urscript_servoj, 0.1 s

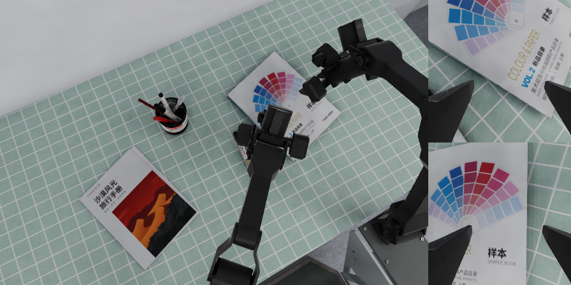R joints -12 119 91 -45 -21 -21, 459 -335 70, 33 29 -90, 24 -95 -22, 86. L joints -48 137 113 -35 8 -7, 375 -153 59, 25 -47 -85, -70 -69 18, 86. Camera 230 121 908, 24 -13 -96, -49 -87 -1
servoj([-0.2144, 2.0806, 1.5831, -0.7891, -0.3662, -0.3659]) # right
rq_move(0) # right
servoj([-0.8383, 2.3888, 1.9791, -0.6141, 0.1328, -0.1274]) # left
rq_move(1) # left

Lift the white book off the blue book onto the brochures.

servoj([-0.2130, 2.0812, 1.5638, -0.7699, -0.3645, -0.3635]) # right
servoj([-0.8418, 2.3923, 1.9697, -0.6011, 0.1319, -0.1286]) # left
